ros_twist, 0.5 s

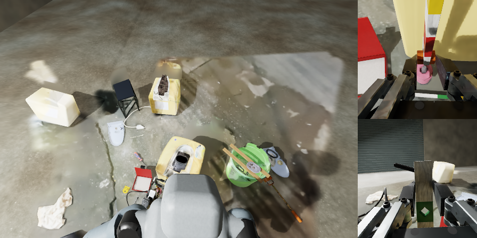R 273 196 364, 30 93 19, 95 -31 0, 26. L 269 206 175, 75 -25 -62, -31 -95 1, 26. Camera -57 26 1475, 62 3 -79, 4 -100 -1

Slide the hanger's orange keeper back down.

right_twist: {linear: {x: 0.001, y: 0.000, z: 0.000}, angular: {x: 0.00, y: 0.00, z: 0.00}}
right_gripper: {position: 0.000}
left_twist: {linear: {x: 0.000, y: 0.000, z: -0.055}, angular: {x: 0.00, y: 0.00, z: 0.00}}
left_gripper: {position: 0.000}
